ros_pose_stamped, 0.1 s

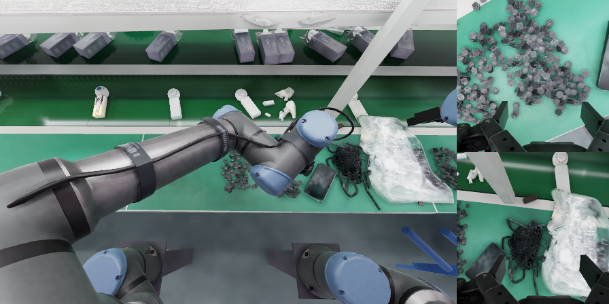R 389 -542 313, 33 3 -94, 12 -99 1, 88. L 321 -187 133, 12 -3 -99, -45 -89 -3, 88. Camera 73 -8 761, 44 2 -90, 1 -100 -1
right_pose: {position: {x: 0.3889, y: -0.5423, z: 0.3131}, orientation: {x: -0.984, y: -0.062, z: -0.167, w: 0.005}}
right_gripper: {position: 0.0876}
left_pose: {position: {x: 0.3206, y: -0.1871, z: 0.1335}, orientation: {x: 0.971, y: -0.230, z: 0.063, w: 0.001}}
left_gripper: {position: 0.0876}

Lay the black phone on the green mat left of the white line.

right_pose: {position: {x: 0.3851, y: -0.5654, z: 0.3314}, orientation: {x: -0.985, y: -0.003, z: -0.174, w: 0.000}}
left_pose: {position: {x: 0.3137, y: -0.2619, z: 0.0983}, orientation: {x: 0.965, y: -0.259, z: 0.037, w: 0.000}}
